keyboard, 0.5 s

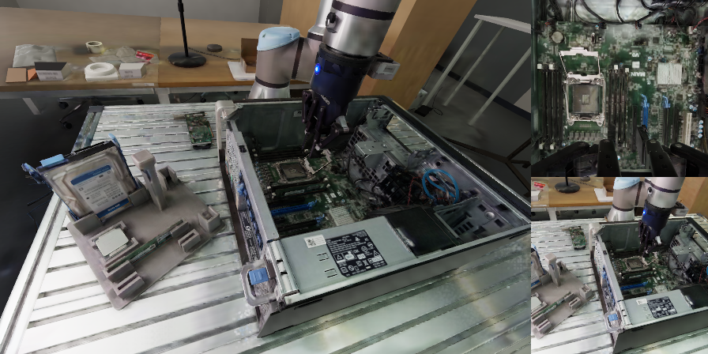R 121 253 329, 0 100 -1, 30 0 -96, 24. Camera 415, 9 72 69, 99 -12 0

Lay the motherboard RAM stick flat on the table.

> d5 f27 s3
